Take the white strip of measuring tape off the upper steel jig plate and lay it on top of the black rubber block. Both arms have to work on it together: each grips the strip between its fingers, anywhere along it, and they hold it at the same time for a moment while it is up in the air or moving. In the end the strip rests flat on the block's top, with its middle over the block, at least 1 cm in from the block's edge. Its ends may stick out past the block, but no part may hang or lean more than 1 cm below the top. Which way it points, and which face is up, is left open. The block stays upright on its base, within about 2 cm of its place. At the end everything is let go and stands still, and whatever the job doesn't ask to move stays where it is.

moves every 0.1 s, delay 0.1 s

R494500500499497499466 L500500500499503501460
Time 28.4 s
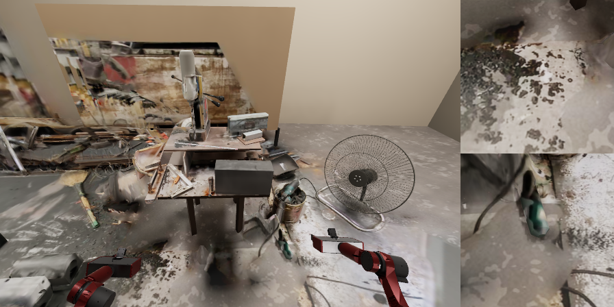C532 R605693390500566575600503498092e609656257 L396704374501566575600502497092e388658240 E500532

R487502498498493499466 L501498501499507501460
R484501498498492499489 L500498501499508501482
R485501498498492499500 L499498502500507501500
R487502499499493499500 L500498502500506501500
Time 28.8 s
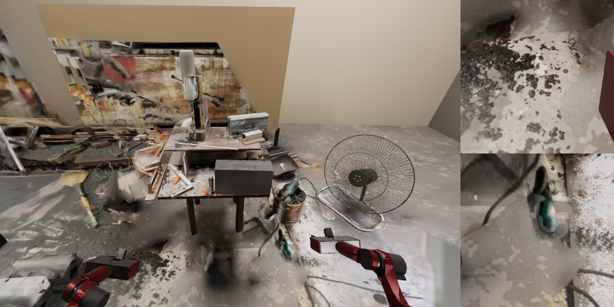C532 R600693390494568573600501507058e611655258 L396705373507568573599503488051e380657241 E500532

R484496499499493499500 L508491499499507501500
R478491498498492499500 L516484496499509501500
R469483499498489498500 L525477493499513502500
R462479499497486498500 L531472491498516502500
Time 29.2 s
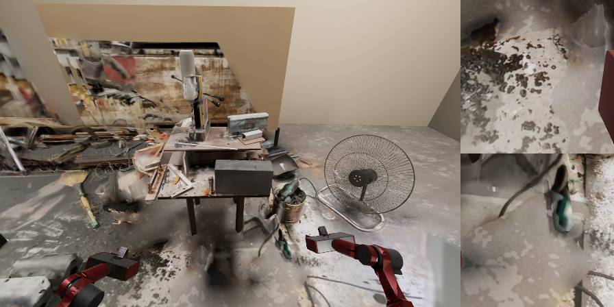C532 R593690389487570570598500519058e612655261 L401701371515570570597505475051e372655243 E500532

R460477499497485498500 L532470491497517502500
R460477499497485498500 L532469491498517503500
R459477499497485498500 L532469491498516503500
R458477499497485498500 L533470490498516502500
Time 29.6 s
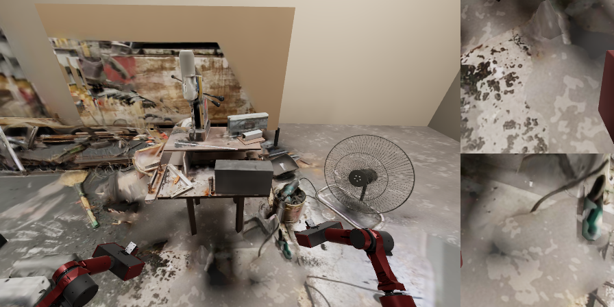C532 R577680389475573563592497540058e611652270 L415689367529574561587507451051e361650252 E500532

R459477499497485498500 L533469491498517502500
R459477499497485498500 L532469491498517503500
R459477499497485498500 L533468491498517502500
R459477499497485497500 L533469491498517502500
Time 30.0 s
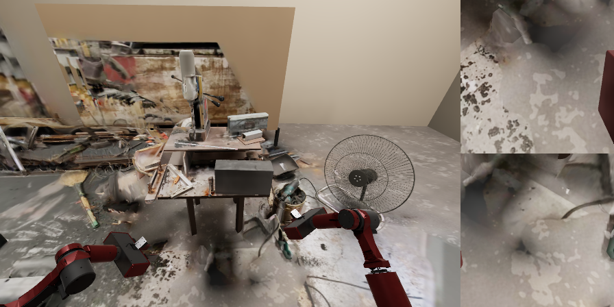C532 R560670389465577553581497559058e607647282 L429677362540577549572507430051e356644265 E500532

R459477498498485497500 L533469491498517502500
R458476498498484498500 L533468491498517502500
R458476498497484498500 L533468491498516503500
R459476499497485498500 L533468491498516503500
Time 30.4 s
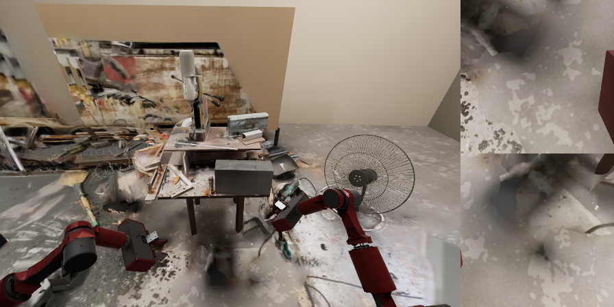C532 R543660389457580541565496576058e601639295 L442665357547581534551506414051e355636281 E500532

R459477498497485498500 L534468491498517502500
R459477498497485498500 L534468491498517502500
R458476498497485498500 L534468491497517502500
R458476498497485498500 L534468491497517502500
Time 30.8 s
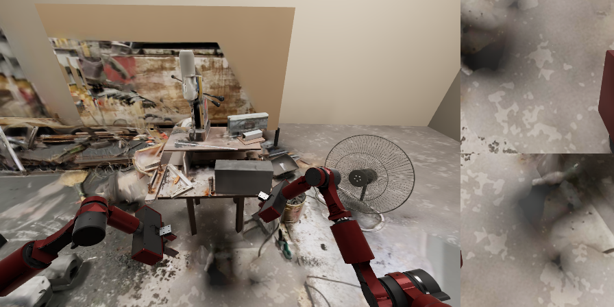C532 R529652389453583530550497587058e593630306 L454654352551584521531505405051e361629296 E500532

R458476498497484498500 L534468490498517502500
R459476498497484498500 L534468490498517502500
R465480497498487498500e468467515 L528473492498514502500
R471484497498490498500e471473509 L523478494499511501500
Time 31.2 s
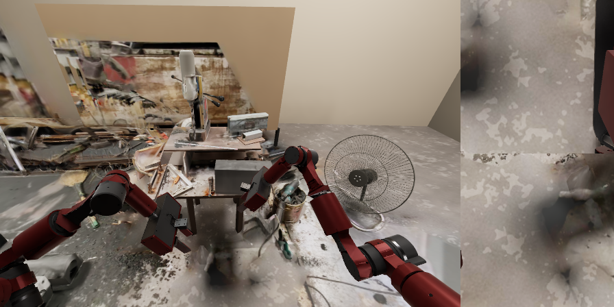C532 R510641389450586514527500596058e581614317 L469641347550586502503500400051e373617312 E500532

R483492497498495499500 L513488497500505500500e517495508
R494498497 L505495500e509502501
R499501498 L501498500
R499501498
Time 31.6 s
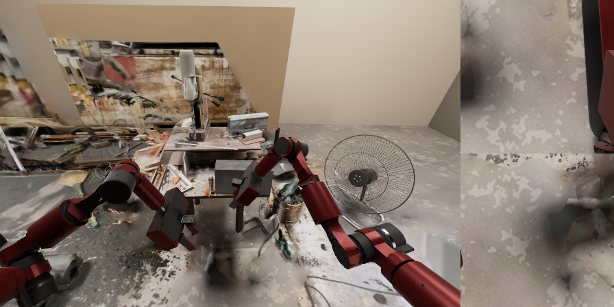C532 R504637389451587510521501598058e575607320 L473637346549587497495500400051e379614317 E500532

R499501498 L501498501
R498501498 L501498501
R498501498
R499501498 L502499501
R499501498 L501499501
R498501497 L501498500
R498501497 L501498500
R499502498 L501498501
R499502498 L501499501
R498501498
R498501498 L501498501
R498501498 L501498501
R499501498 L501498501
R499501498 L501499500
hold
R499501498
R499501498
hold
B505500500
B510500500
B515500500
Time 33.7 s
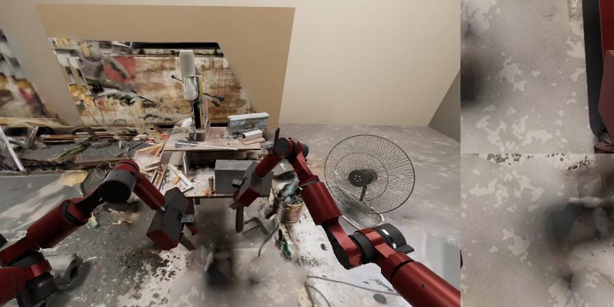C532 R505638389451587509521502598058e575607320 L474637346550587498496500400051e379614317 E500532

B518500500
B519500500
B519500500
B519500500
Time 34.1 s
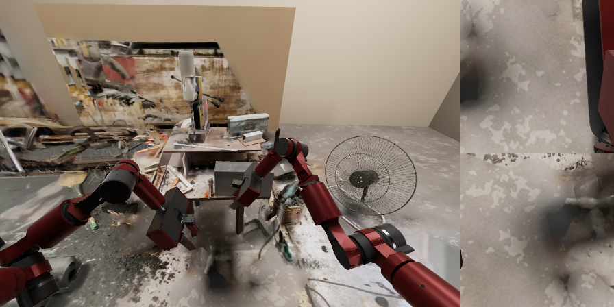C532 R505638388451587509521502598058e575607320 L474637346550587498496500400051e379614317 E500532

B519500499
B520500500
B520500500
B520500500
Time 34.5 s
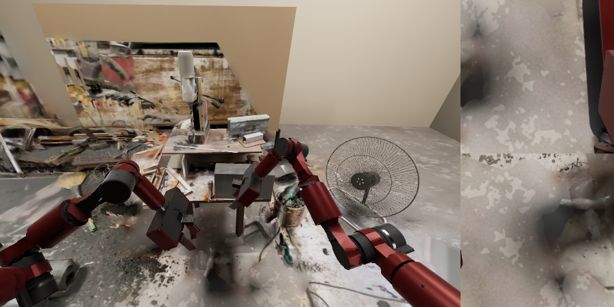C532 R505638388451587509521502598058e575607320 L474637346550587498496500400051e379614317 E500532

B519500500
B519500500
B519500500
B519500500
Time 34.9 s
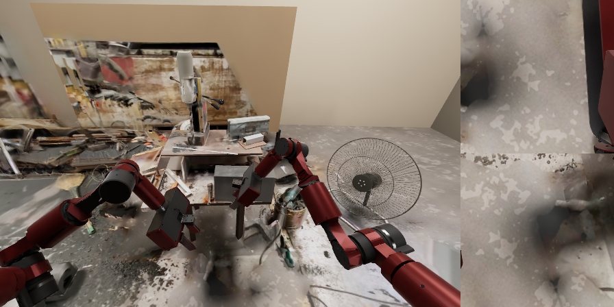C532 R505638388451587509521502598058e575607320 L474637346550587498496500400051e379614317 E500532

B519500500
B519501500
B519501500
B519501500
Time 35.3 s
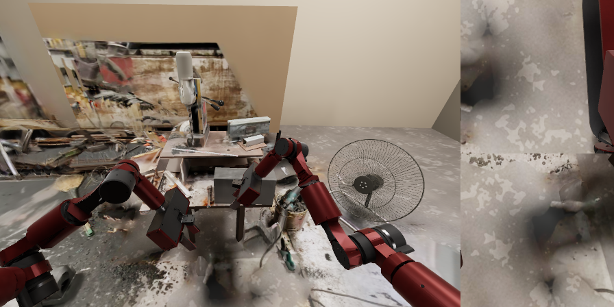C532 R505638388451587509521502598058e575607320 L474637346550587498496500400051e379614317 E500532

B519501500
B519501500
B519501500
B520501500
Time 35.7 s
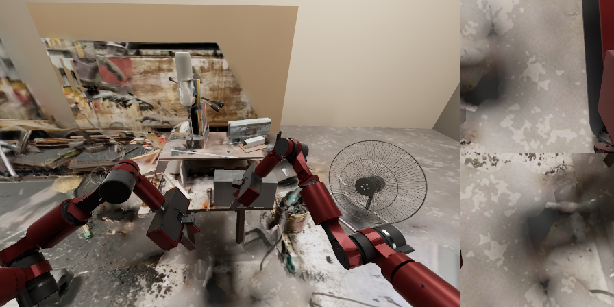C532 R505638388451587509521502598058e575607320 L474637346550587498496500400051e379614317 E500532

B520501500
B520501500
B519501500
B519501500
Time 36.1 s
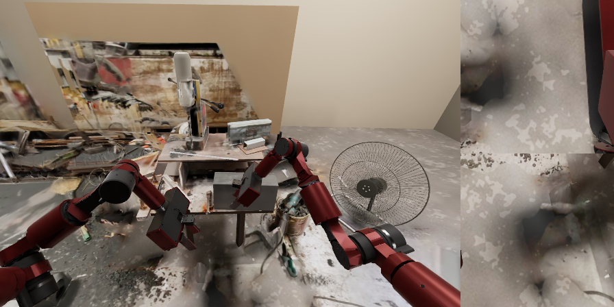C532 R505638388451587509521502598058e575607320 L474637346550587498496500400051e379614317 E500532

B519501500
B519501500
B519501500
B519501500
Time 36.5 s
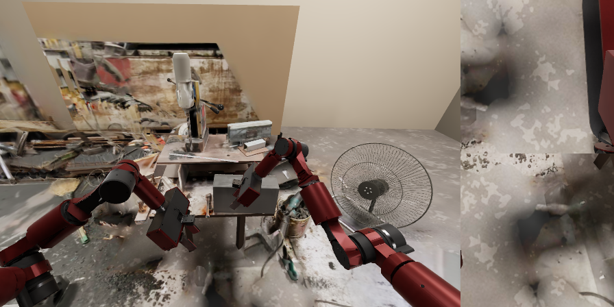C532 R505638388451587509521502598058e575607320 L474637346550587498496500400051e379614317 E500532

B519501500
B519501500
B519501500
B519501500
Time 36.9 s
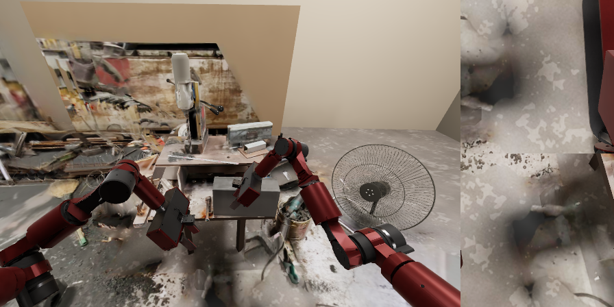C532 R505638388451587509521502598058e575607320 L474637346550587498496500400051e379614317 E500532

B519501500
B520501500
B520501500
B520501500
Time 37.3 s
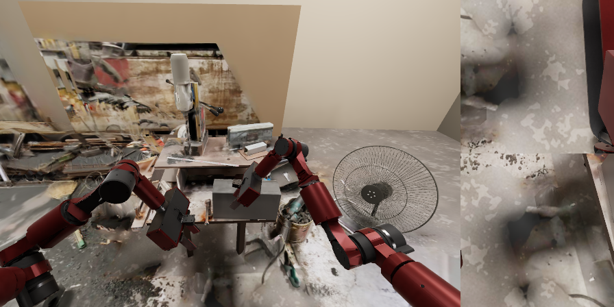C532 R505638388451587509521502598058e575607320 L474637346550587498496500400051e379614317 E500532

B519501500
B519501500
B519501500
B519502500
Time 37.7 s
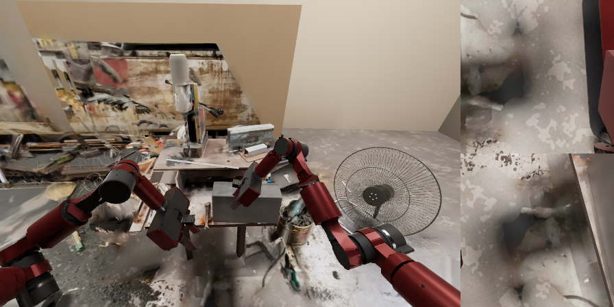C532 R505638388451587509521502598058e575607320 L474637346550587498496500400051e379614317 E500532

B519502500
B519502500
B519501500
B519501500
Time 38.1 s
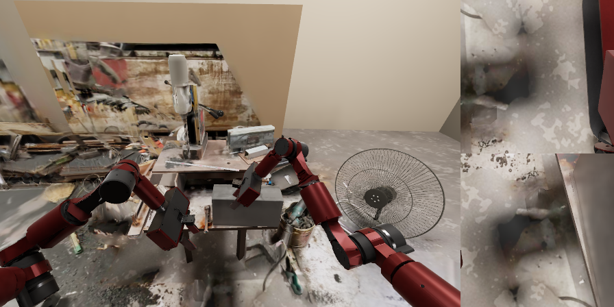C532 R505638388451587509521502598058e575607320 L474637346550587498496500400051e379614317 E500532

B519501500
B519501500
B519501500
B520501500
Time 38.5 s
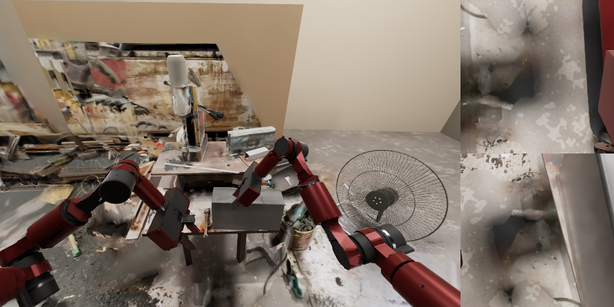C532 R505638388451587509521502598058e575607320 L474637346550587498496500400051e379614317 E500532

B520501500
B520501500
B519501500
B519501500
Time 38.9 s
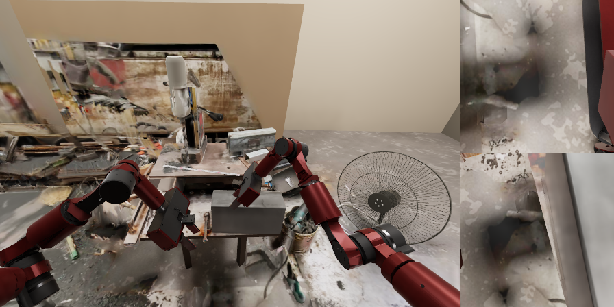C532 R505638388451587509521502598058e575607320 L474637346550587498496500400051e379614317 E500532

B519501500
B519501500
B519501500
B519501500
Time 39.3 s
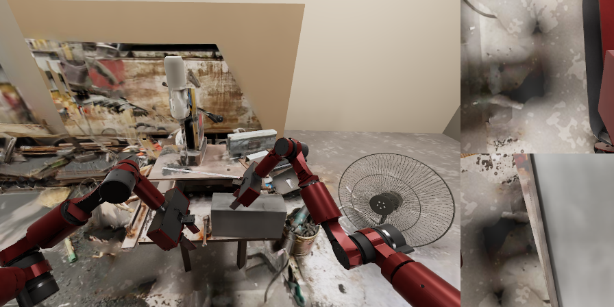C532 R505638388451587509521502598058e575607320 L474637346550587498496500400051e379614317 E500532

B519501500
B519501500
B519501500
B519501500
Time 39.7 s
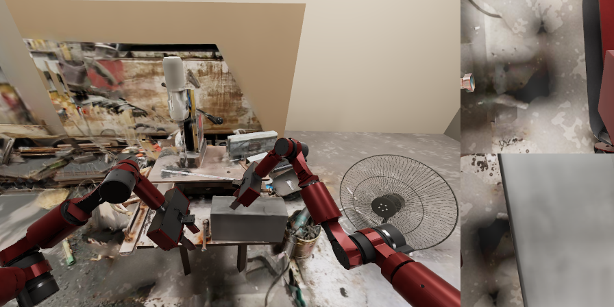C532 R505638388451587509521502598058e575607320 L474637346550587498496500400051e379614317 E500532

B519501500
B520501500
B520501500
B520502500
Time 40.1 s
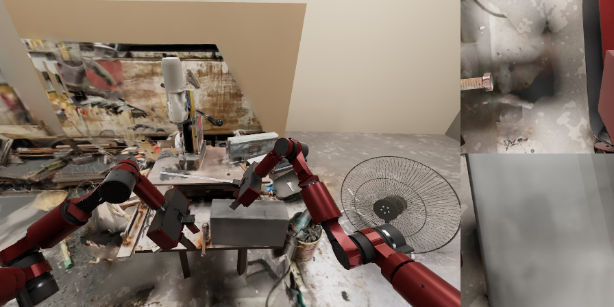C532 R505638388451587509521502598058e575607320 L474637346550587498496500400051e379614317 E500532

B519502500
B519502500
B519501500
B519501500
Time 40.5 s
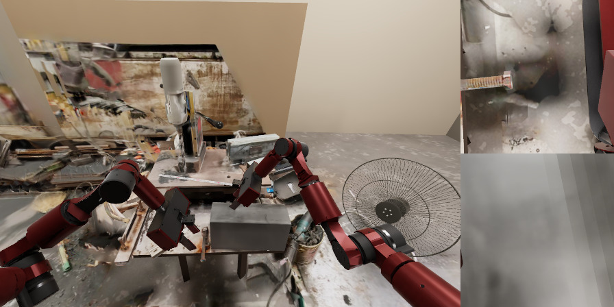C532 R505638388451587509521502598058e575607320 L474637346550587498496500400051e379614317 E500532

B519501500
B519501500
B519501500
B519501500
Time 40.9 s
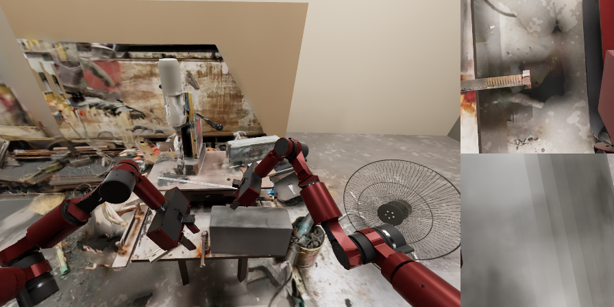C532 R505638388451587509521502598058e575607320 L474637346550587498496500400051e379614317 E500532

B519501500
B519501500
B520501500
B520501500
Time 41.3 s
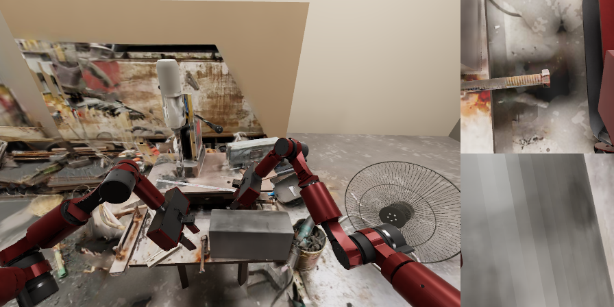C532 R505638388451587509521502598058e575607320 L474637346550587498496500400051e379614317 E500532

B520501500
B519501500
B519501500
B519501500
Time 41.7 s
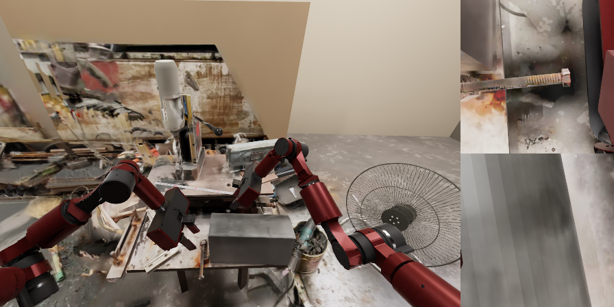C532 R505638388451587509521502598058e575607320 L474637346550587498496500400051e379614317 E500532

B519501500
B519501500
B519501500
B519501500
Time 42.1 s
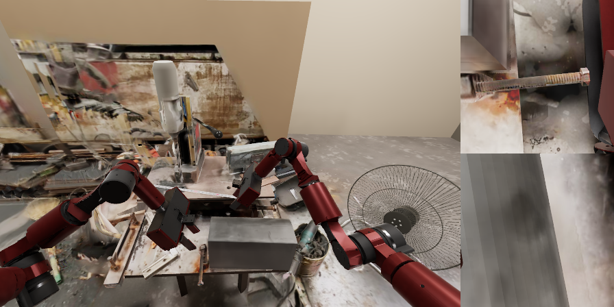C532 R505638388451587509521502598058e575607320 L474637346550587498496500400051e379614317 E500532

B519501500
B519501500
B519501500
B519502500
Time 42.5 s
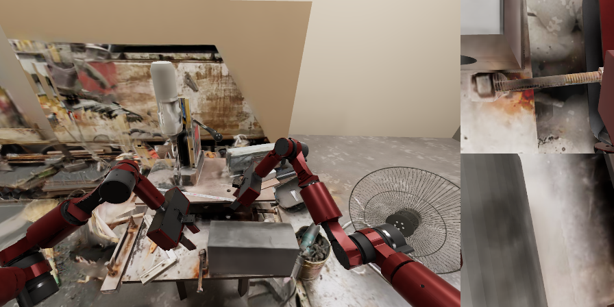C532 R505638388451587509521502598058e575607320 L474637346550587498496500400051e379614317 E500532

B520502500
B520502500
B520501500
B519501500
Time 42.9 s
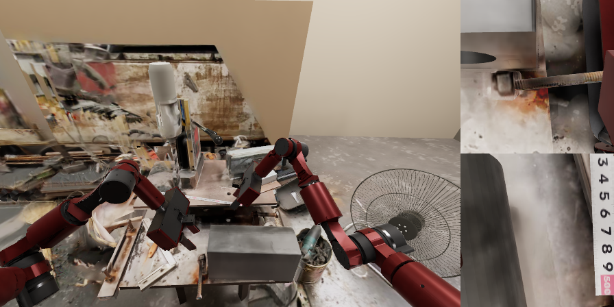C532 R505638388451587509521502598058e575607320 L474637346550587498496500400051e379614317 E500532

B519501500
B519501500
B519501500
B514501500
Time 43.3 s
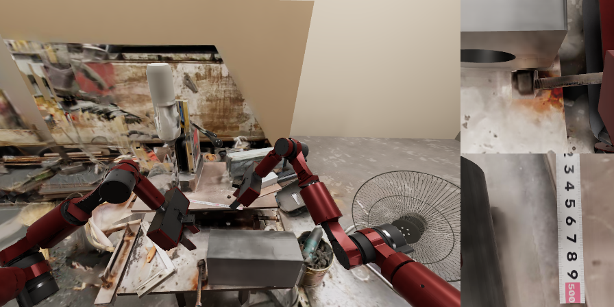C532 R505638388451587509521502598058e575607320 L474637346550587498496500400051e379614316 E500532

B509501500
hold
hold
hold
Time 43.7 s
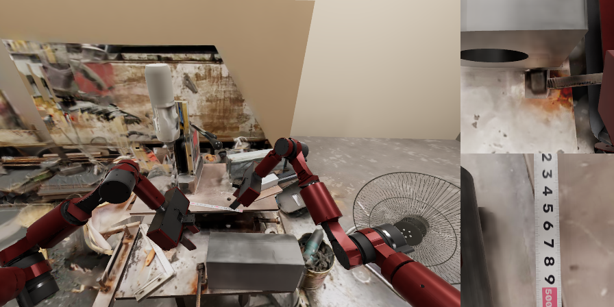C532 R505638388451587509521502598058e575608320 L474637346550587498496500400051e379614317 E500532

hold
R501503500501500500476
R501507500501499500476
R501508500500499500495
R502507501
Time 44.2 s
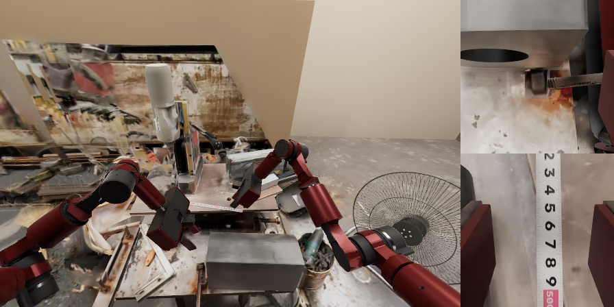C532 R505639388451587509520501598034e575609319 L474637346550587498496500400051e379614317 E500532

R502507500
R502506500e494505495
R502505500e492504495
R501505499
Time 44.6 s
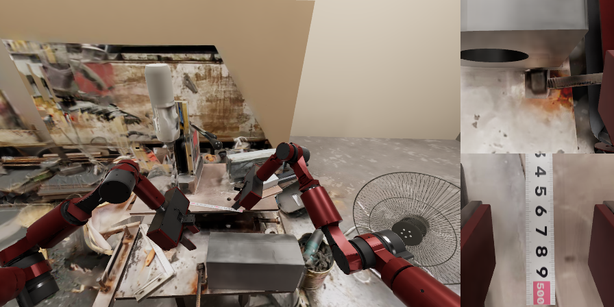C532 R506642389451587509520501598034e574610318 L474637346550587498496500400051e379614317 E500532

R500505500
R501504500
R501502500
R500502500
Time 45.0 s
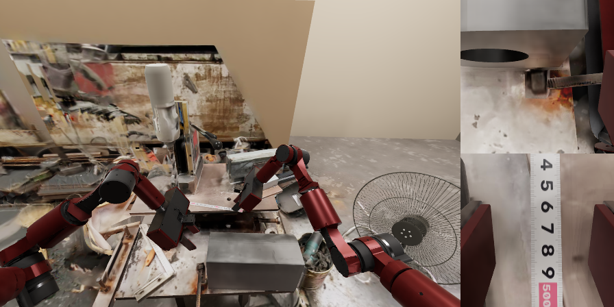C532 R506644388451587509520501598034e574611317 L474637346550587498496500400051e379614317 E500532

R500503500
R500504500e493502496
R500504500e492502495
R499504499
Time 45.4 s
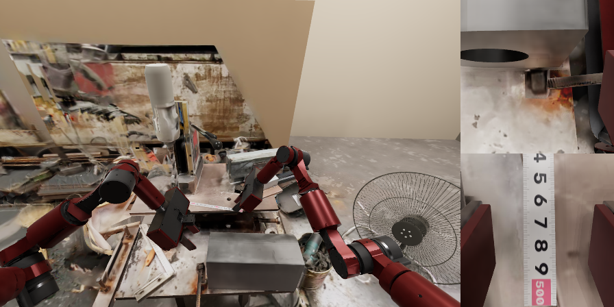C532 R507645389451587510520501598034e573612316 L474637346550587498496500400051e379614317 E500532

R499504500
R500504500
R500503500
R500503500
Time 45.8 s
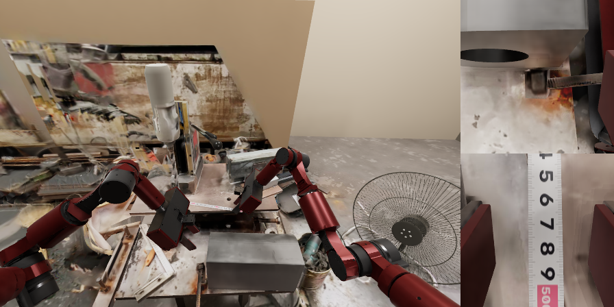C532 R506646389451587509520501598034e572613316 L474637346550587498496500400051e379614317 E500532

hold
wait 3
R500501500
R500503500
R500504500
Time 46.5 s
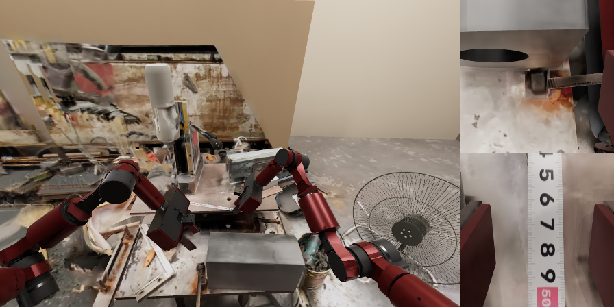C532 R506647389451586509520501598034e572613315 L474637346550587498496500400051e379614317 E500532

R500503500
R500503500
R500504500
R500500500
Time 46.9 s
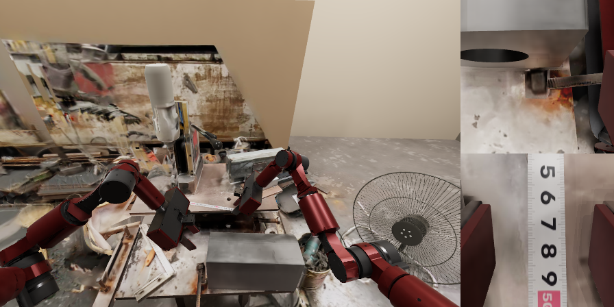C532 R506648389450586509520501598034e572613315 L474637346550587498496500400051e379614317 E500532

R500500500
R500500500
R500499499
hold
R501500500500500500495
R501500500500500500495
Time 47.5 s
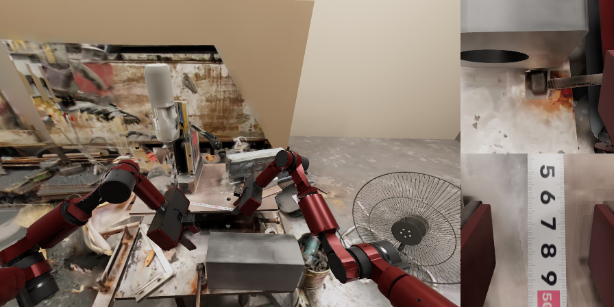C532 R506648389450586509519501598032e572613315 L474637346550587498496500400051e379614317 E500532

R500500500500500500493
R500500500500500500493
R500500499500500500493
R500500499500500500493
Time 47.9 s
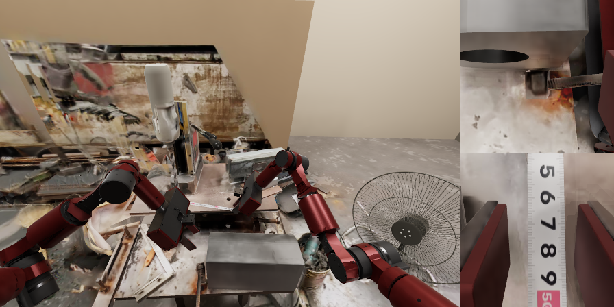C532 R506648389450586509519500598022e572614315 L474637346550587498496500400051e379614317 E500532

R500501500500500500493
R500500500500500500493
R500500500500500500494
R500500500499500500495
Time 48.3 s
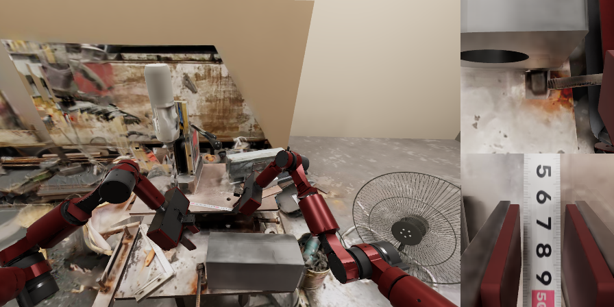C532 R506648388450586510519500598015e572614315 L474637346550587498496500400051e379614317 E500532

R500500500499500500495
R500496500500500500507
R500493500
R500491500
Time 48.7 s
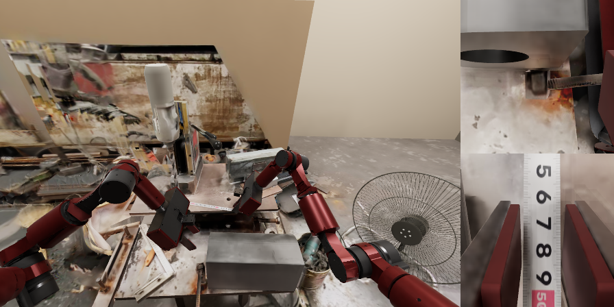C532 R506648388450586509519501598015e572613315 L474637346550587498496500400051e379614317 E500532

R500489500
R500493500
hold
hold
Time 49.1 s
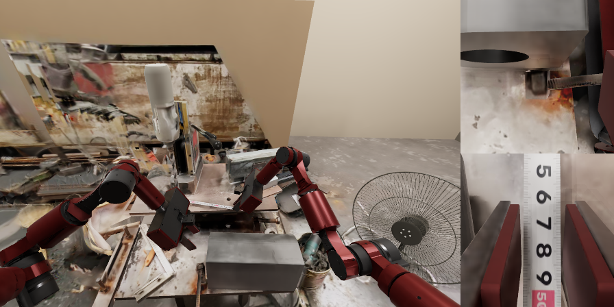C532 R506645388451587509519501598015e572612316 L474637346550587498496500400051e379614317 E500532

hold
R502500494
R504499489
R504500491
R505501491500499500500
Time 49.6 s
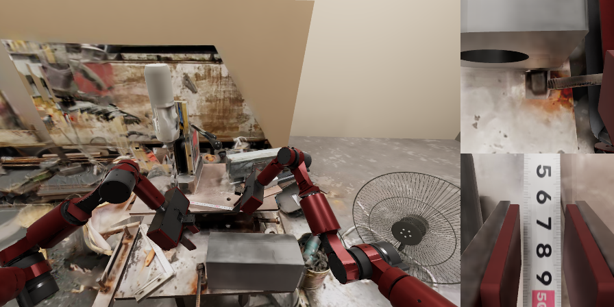C532 R507644386451586509519501598015e572614314 L474637346550587498496500400051e379614317 E500532

R507500489
R508501487500498500500
R506501490e497508492
R506501490e496508492
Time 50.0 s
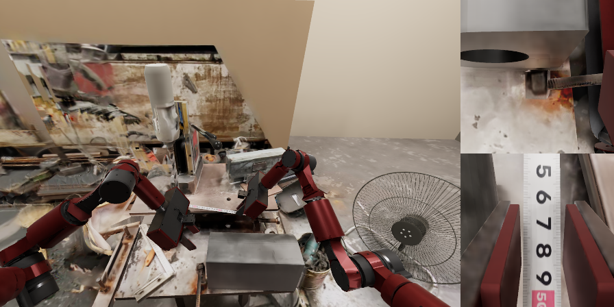C532 R510645381451587508518501598015e574618312 L474637346550587498496500400051e379614317 E500532

R507500489
R508500488500499500500
R508500488
R508501490
